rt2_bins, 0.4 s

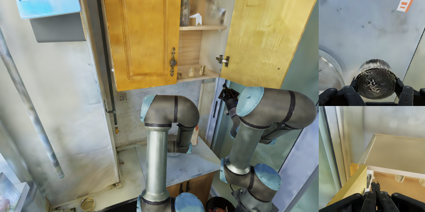R 431 -258 697, 86 -17 49, 22 97 -5, 0. L 576 141 148, 33 4 -94, -15 99 -1, 65. Camera -269 436 1055, 82 -31 -49, -35 -94 0

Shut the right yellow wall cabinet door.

0 121 112 121 128 121 120 255 120 143 127 129 129 131 184
